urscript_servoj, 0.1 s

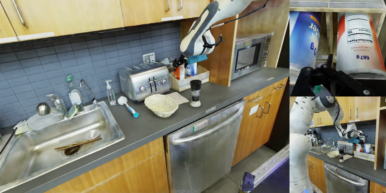R joints 1 25 -3 -114 10 175 -10, 745 -35 154, 57 -2 -82, 2 100 -1, 87. Camera -36 613 435, 83 -37 -42, -46 -88 -14
servoj([0.0249, 0.4278, -0.0586, -1.9974, 0.1723, 3.0458, -0.1818])
rq_move(0)

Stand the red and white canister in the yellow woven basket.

servoj([0.0188, 0.4440, -0.0534, -1.9776, 0.1740, 3.0388, -0.1860])
